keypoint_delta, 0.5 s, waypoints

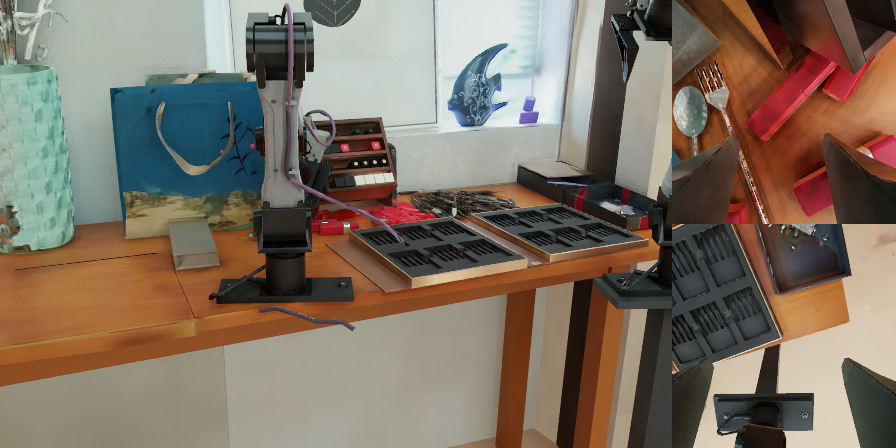R 575 139 1310, -2 87 48, 100 1 2, 87. L -68 409 1348, 22 61 76, 93 12 -36, 55. Camera 444, 0 31 95, 100 0 0

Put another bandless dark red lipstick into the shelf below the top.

R500500500500500500500500500 L498497511503494504505491507
